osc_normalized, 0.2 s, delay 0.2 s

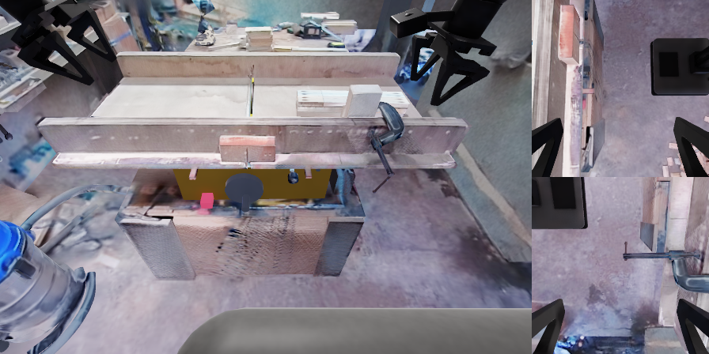R 513 -228 311, 0 15 -99, 100 0 0, 89. L 513 350 348, 0 -56 -83, -100 0 0, 89. Base. Camera 64 61 535, 70 0 -72, 0 -100 0

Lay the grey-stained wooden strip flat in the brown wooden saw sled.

[0.000, 0.000, 0.000, 0.000, 0.000, 0.000, -0.99, 0.000, 0.000, 0.000, 0.000, 0.000, 0.000, -0.97, 0.062, -0.016, 0.001]
